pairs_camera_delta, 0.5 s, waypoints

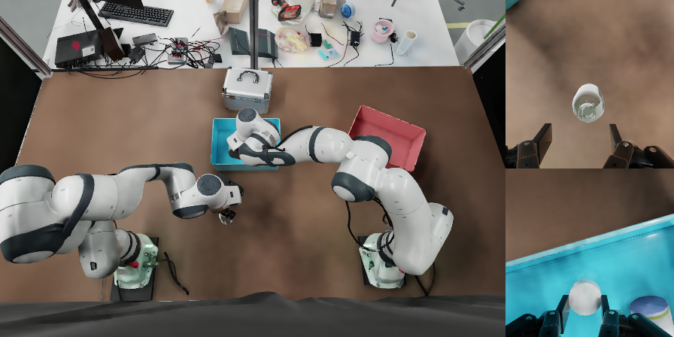R -21 -63 1387, 0 39 92, -97 -24 10, 38. L -128 175 1187, 1 36 93, 83 52 -21, 66. Camera 1315, -1 -37 -93

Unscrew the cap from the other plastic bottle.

R: position x=-7 y=+6 z=+26 rotation rx=+0.6 ry=+0.2 rz=-0.6 grip=-38 | L: position x=+9 y=-1 z=+2 rotation rx=-0.6 ry=-0.1 rz=-0.2 grip=-1
